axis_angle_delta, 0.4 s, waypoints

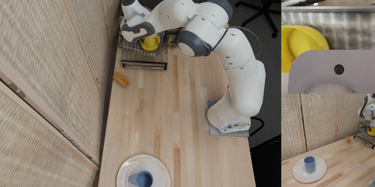R 463 -422 128, -20 -7 -98, 96 -22 -18, 4. Camera 412 447 1127, 3 -45 -89, -100 -7 0

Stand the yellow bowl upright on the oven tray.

position: -0.1 0.1 -0.4; rotation: 0.60 0.79 0.15 0.5; gripper: 2.8
